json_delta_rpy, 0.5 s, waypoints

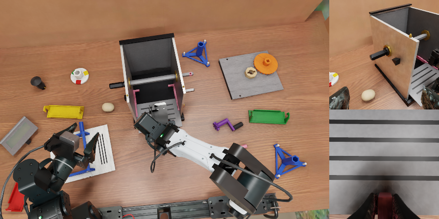R 306 -7 58, 48 2 -87, 7 -100 1, 12. L 248 209 273, 86 -45 -24, -47 -88 -4, 69. Camera 54 -9 947, 34 -2 -94, -9 -100 -1

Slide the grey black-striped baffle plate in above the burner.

{"right": {"position": {"x": 19.4, "y": 1.8, "z": 0.6}, "rotation": {"roll": -0.1, "pitch": 0.2, "yaw": 0.8}, "grip": 0.05}, "left": {"position": {"x": -0.2, "y": -0.5, "z": -0.8}, "rotation": {"roll": 0.2, "pitch": 0.3, "yaw": 0.0}, "grip": 0.76}}
